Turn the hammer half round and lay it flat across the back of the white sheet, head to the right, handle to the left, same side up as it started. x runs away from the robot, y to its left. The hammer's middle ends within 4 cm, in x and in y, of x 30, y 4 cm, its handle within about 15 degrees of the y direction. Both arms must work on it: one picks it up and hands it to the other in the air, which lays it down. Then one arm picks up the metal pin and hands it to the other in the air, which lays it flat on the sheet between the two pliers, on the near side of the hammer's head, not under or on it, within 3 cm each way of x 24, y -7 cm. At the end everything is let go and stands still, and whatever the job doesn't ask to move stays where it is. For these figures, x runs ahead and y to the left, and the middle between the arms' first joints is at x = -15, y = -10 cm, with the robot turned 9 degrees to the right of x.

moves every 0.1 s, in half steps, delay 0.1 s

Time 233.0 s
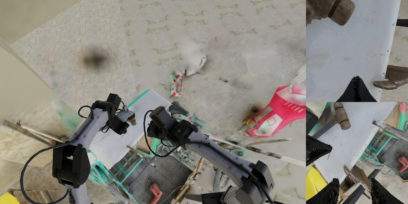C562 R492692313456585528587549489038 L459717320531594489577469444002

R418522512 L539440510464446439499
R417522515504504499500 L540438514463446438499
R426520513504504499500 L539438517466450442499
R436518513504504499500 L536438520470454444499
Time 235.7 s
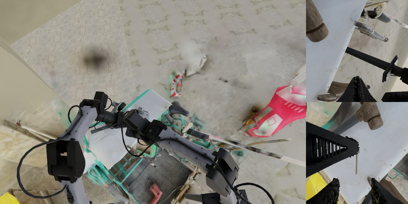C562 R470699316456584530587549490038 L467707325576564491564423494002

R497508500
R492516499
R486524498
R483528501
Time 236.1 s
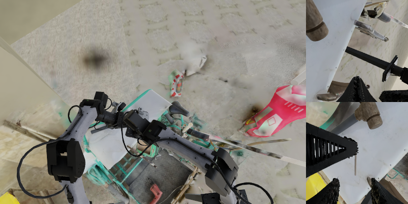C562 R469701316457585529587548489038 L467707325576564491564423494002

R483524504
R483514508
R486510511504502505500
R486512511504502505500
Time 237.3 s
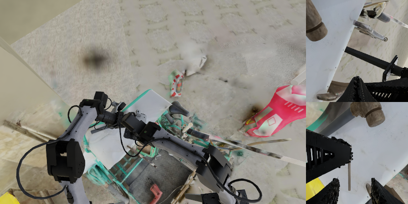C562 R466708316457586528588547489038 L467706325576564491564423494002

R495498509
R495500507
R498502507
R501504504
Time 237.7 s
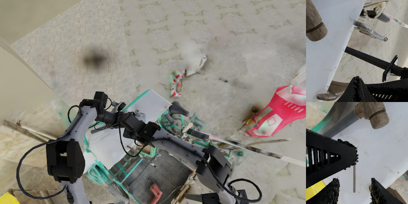C562 R465707317456585530587549489038 L467706325576564491564423494002

R504506502
R504506499
R503504497
R503504497
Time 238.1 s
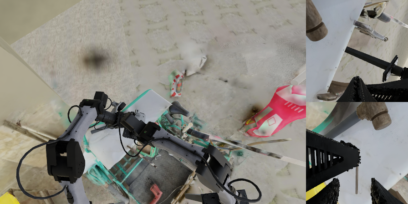C562 R465708317455584530586549490038 L467706325576564491564424494002

R503506497
R504506499
R504504499
R503504497
R503504497
R503502497
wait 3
R500500500500500500462
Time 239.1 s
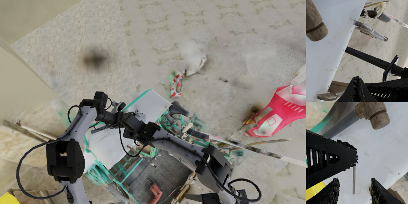C562 R465708317456585530587549490038 L467706325576565491564424494002

R500500500500500500462
R500500500500500500485
hold
hold
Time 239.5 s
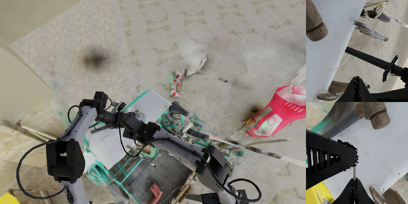C562 R465708317455584530586549490003 L467706325576565491564424494002

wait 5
L498500501498500501524
L498498501500500500524
L491492502500500500517
L484486503
L467472504
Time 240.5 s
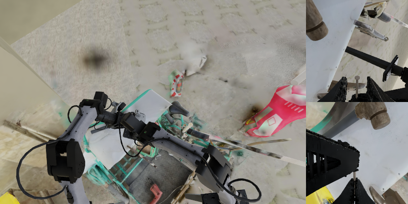C562 R465708317455584530587549490003 L466706324576565491564424494025

L453456509
R506506501499498493498 L443446510505498506500
R510514502500496487498 L441446504507498512500
R518530509499492473498 L443458487509496524510
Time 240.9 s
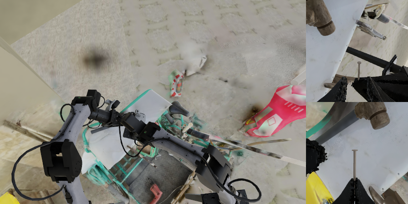C562 R465708317456585530587549490003 L460702326576565493565424494025

R523538515500488462498 L447458479514496533510
R526540520500484456498 L446456477520494541512
R538542518500482449498 L442466472518490545507
R541544513499484454498 L440480476515488544510
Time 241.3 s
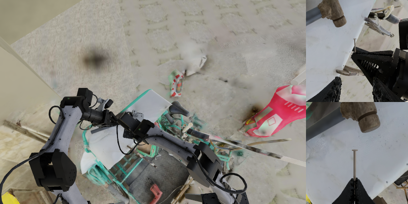C562 R467715319467591527593535495003 L452695323567574499574433490037

R539542510498488463498 L443490487513486541507
R537532504497492471498 L453498499511488532500
R523524507499496483498 L463500509510488525500
R515516509501498492498 L472502513509490518500
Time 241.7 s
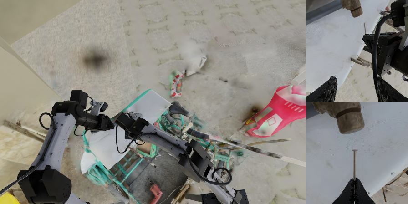C562 R471723320483596524599517502003 L446691317552586506585449489047

R509514508 L476500514510490515500
R509516508 L481496515510492512500
R508522507 L485496520509492508500
R506524508 L489496522509494505500
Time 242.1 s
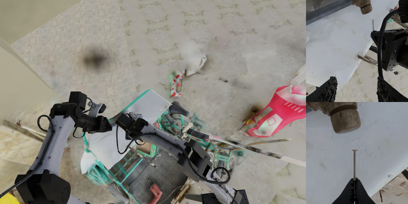C562 R472725320486596524599514504003 L443691315545589507589456490047

R505524509 L492498522508494504500
R505522509 L492498522508494504500
R503520510 L495498522508494504500
R503516510 L495498519507496502500
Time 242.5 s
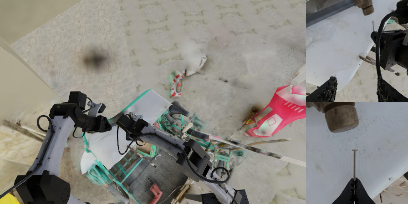C562 R472727319486596524599513504003 L442691316543590508590457491047

R505512509 L496498514506498501500
R505512509 L498498510
R506510508 L499498506
R505510509
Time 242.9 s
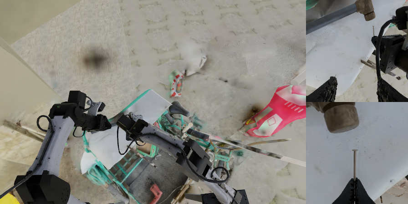C562 R472728320486596524599514504003 L441691318543590511590458491047

R505508506
R504508505
R504508502
R503508500
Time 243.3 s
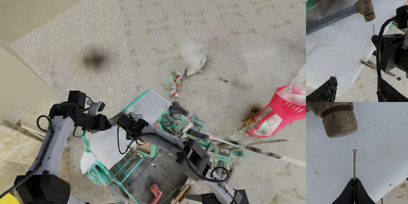C562 R472728321486596525599514504003 L441691318543590511590458491047

R504508499
R503506497
R503506497
R504506499
R503506497
R503506497
R503506497
R503506497
R503506497499502498520
R503504497499502498520
R504502499497502497514
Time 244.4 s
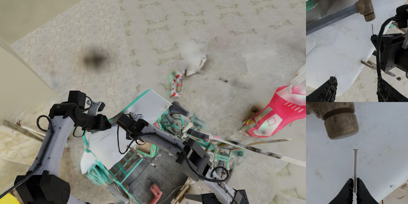C562 R472728321485596525599514504007 L441691318543590511590458491047

R511504494496500495500
R509496492496500495500
R508490494
R511470494
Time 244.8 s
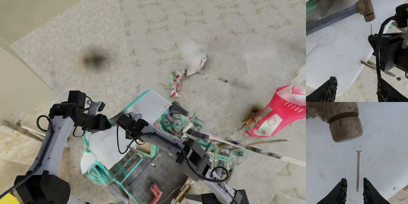C562 R471728322484595526599516504021 L441691318543590511590458491047

R512452493
R518422488497502497511
R517392486500500500511
R513364484504500505519
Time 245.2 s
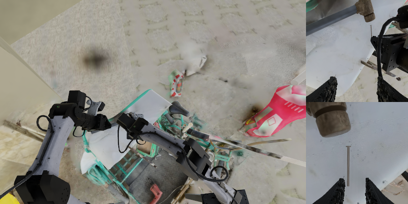C562 R473727320489597523599511503026 L441691318543590512590458491047

R513342484506500511513
R509340485508500514512
R504344489511500517506
R496366495511500517500
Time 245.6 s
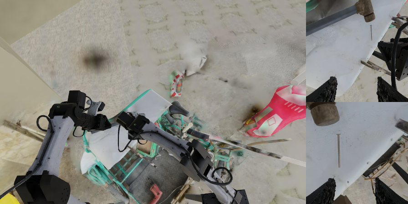C562 R478719318494598520600506502048 L441691318543590512590458491047

R493390498511500517500
R492406499510500515500
R492410499510500515500
R488408502511500517500
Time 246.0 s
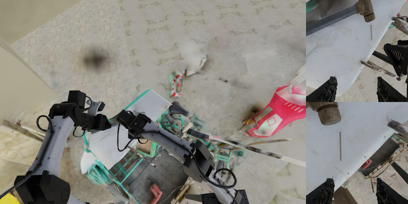C562 R478715317494598520600506502049 L441691318543590512590458491047

R487408503512500518500
R487412503512500518500
R488426502510500515500
R490452500506500511500
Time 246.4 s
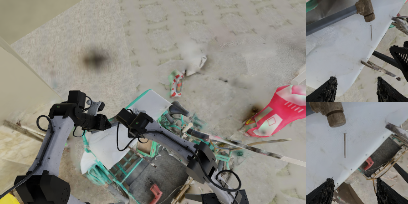C562 R478708317490597523599510503049 L441691318543590512590458491047

R496484498
R502508496
R502514496
R502514496
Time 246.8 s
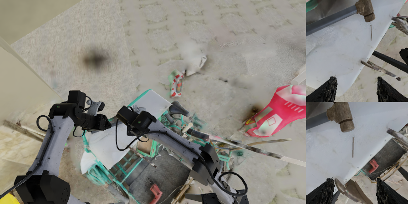C562 R477702318485596526599514503049 L441691318543590512590458491047

R502514496
R502514496
R503514497
R502510499
R500506500
R499504498
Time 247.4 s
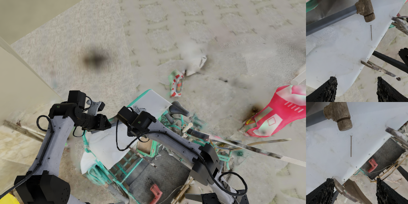C562 R477703318486596525599513502049 L441691318543590512590458491047

R499506498
R499504498
R500506500
R500504500
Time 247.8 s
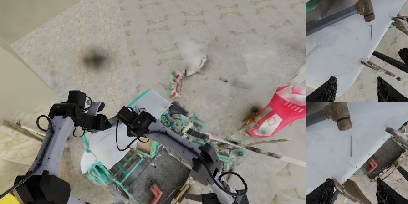C562 R477703318487596525599513502049 L441691318543590512590458491047

R499504498
R499504498
R499504498
hold
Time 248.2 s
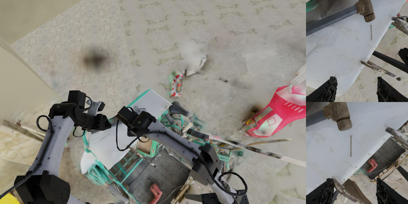C562 R477703318487596525599513502049 L441691318543590512590458491047

hold
hold
hold
hold
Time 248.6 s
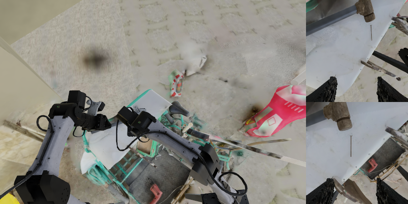C562 R477703318487596525599513502049 L441691318543590512590458491047

done
